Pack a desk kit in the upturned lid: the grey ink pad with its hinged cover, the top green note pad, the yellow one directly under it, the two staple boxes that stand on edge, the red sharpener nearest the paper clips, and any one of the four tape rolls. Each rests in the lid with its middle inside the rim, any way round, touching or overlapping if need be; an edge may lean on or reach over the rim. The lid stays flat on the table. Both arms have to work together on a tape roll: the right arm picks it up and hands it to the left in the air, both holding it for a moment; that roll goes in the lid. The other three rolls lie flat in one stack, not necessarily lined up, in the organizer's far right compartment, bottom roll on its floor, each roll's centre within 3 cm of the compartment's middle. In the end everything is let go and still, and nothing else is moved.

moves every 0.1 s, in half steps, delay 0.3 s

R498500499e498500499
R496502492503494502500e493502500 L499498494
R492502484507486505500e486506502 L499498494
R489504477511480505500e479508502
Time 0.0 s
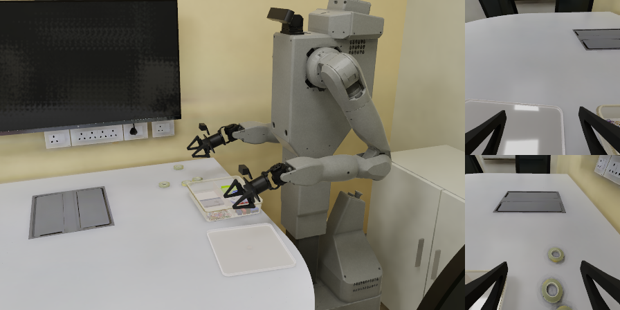C521 R449686750411533470468499595089e601680795 L492692633413537469466499594090e640678693

R483506476515476506500e472510502
R482508473518472506500e464512502
R485514470521468505500e460514504
R486522471523464502500e458514504
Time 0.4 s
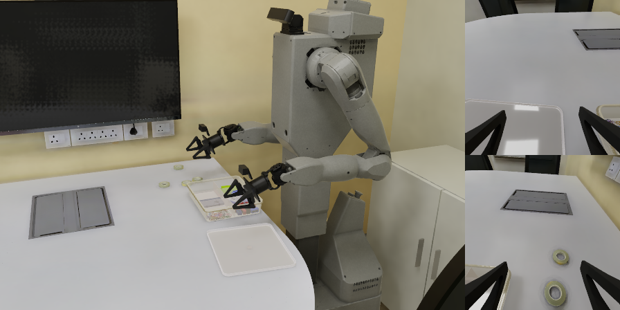C521 R449687746413533463459494591089e600680795 L492692633413537469466499594090e640678693

R489530475527462500500e453514504
R488538482530462499500e449514503
R493544490532462496500e448514505
R496552499534462490500e446512503
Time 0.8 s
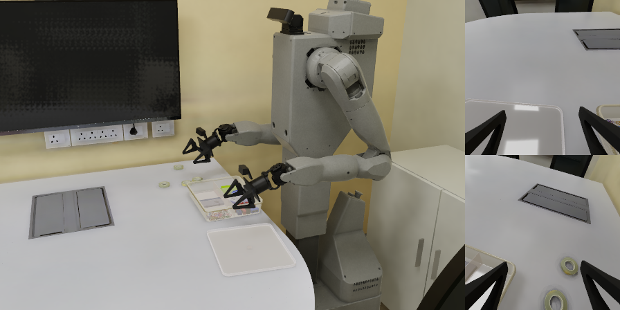C521 R447690739424538448438481576089e593682796 L492692633413537469466499594090e640678693

R499556512536464487500e443512504
R500556524536466484500e443510504
R505558535538468481500e443508504
R504554547538472478500e444508502
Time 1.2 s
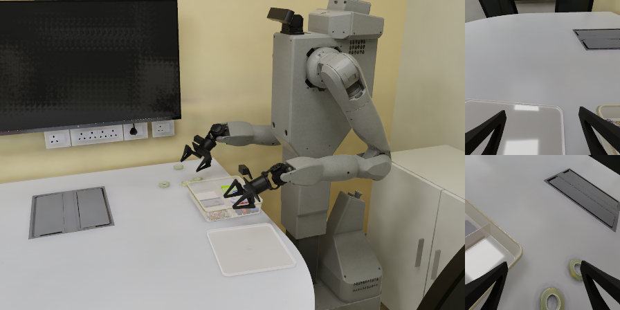C521 R448699737442555439419471551089e584685796 L492692633413537469466499594090e640678693

R503548554536476477500e446506503
R504540560535482475500e449504503
R506534563533486474500e453504504
R508526562530488475500e456502503
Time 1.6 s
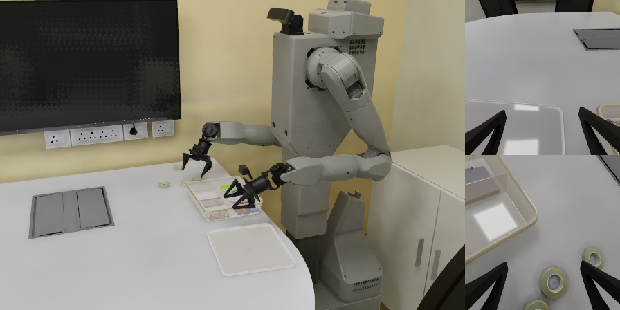C521 R451711744466577446406475524089e574686797 L492692633413537469466499594090e640678693

R507520559528490478500e460502501
R505512555524494480500e464500502
R505508545519496484500e472500502
R501504533514496488500e477500501
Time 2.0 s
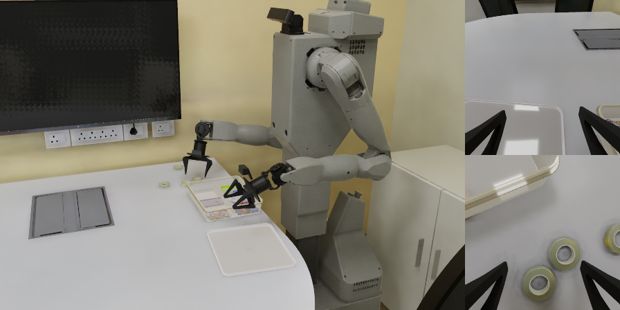C521 R454717756486591462401489509089e566687797 L492692633413537469466499594090e640678693

R499504522509498491500e484500501
R496502512e490500500
R497502508
R498502506
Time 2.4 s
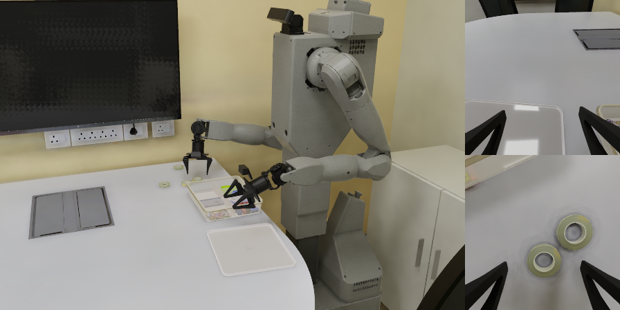C521 R456719763497596472400499505089e562687797 L492692633413537469466499594090e640678693

R498502506
R498502506
R499502504
hold
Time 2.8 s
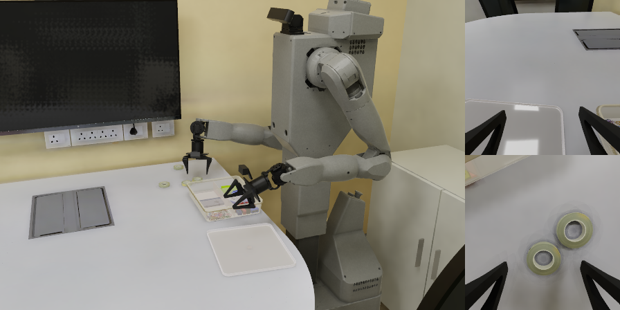C521 R456719764498596473400499505089e561687797 L492692633413537469466499594090e640678693

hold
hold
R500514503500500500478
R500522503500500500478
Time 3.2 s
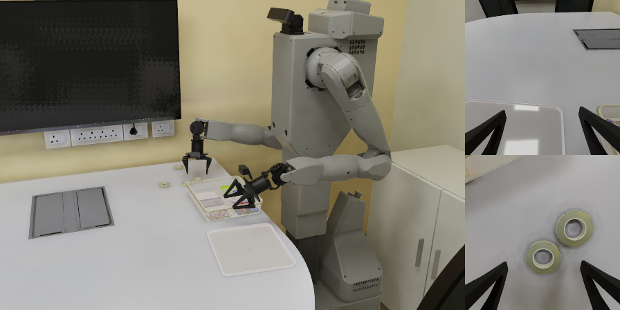C521 R456719764498596473400500506089e561687797 L492692633413537469466499594090e640678693

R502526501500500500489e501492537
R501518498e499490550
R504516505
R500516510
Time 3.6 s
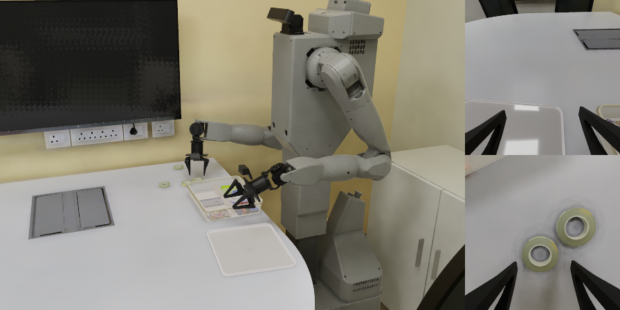C521 R455721764498596473400499505066e561687798 L492692633413537469466499594090e640678693

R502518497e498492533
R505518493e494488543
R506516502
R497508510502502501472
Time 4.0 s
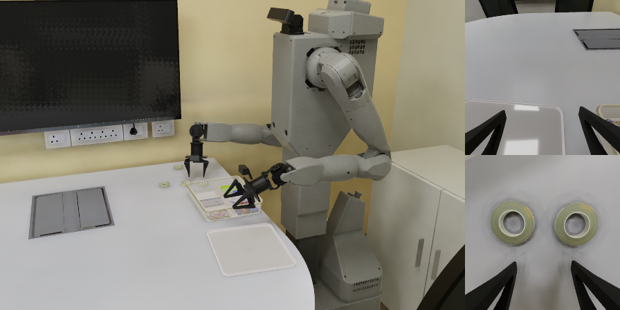C521 R454724765497596474400499505067e560686804 L492692633413537469466499594090e640678693

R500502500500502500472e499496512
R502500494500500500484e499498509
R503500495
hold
